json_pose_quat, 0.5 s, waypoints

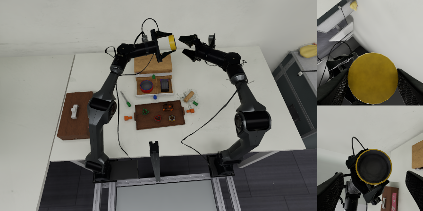R 446 -117 396, 62 78 -11, 19 -28 -94, 90. L 474 -60 386, 27 -96 -4, 76 19 62, 68. Camera -171 18 954, 49 -1 -87, -5 -100 -1
{"right": {"position": [0.446, -0.117, 0.396], "rotation": [0.585, -0.735, 0.127, -0.318], "gripper": 0.090}, "left": {"position": [0.474, -0.060, 0.386], "rotation": [0.661, 0.599, 0.400, -0.212], "gripper": 0.068}}

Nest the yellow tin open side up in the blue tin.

{"right": {"position": [0.475, -0.084, 0.392], "rotation": [0.588, -0.734, 0.127, -0.315], "gripper": 0.084}, "left": {"rotation": [0.661, 0.598, 0.401, -0.213], "gripper": 0.058}}
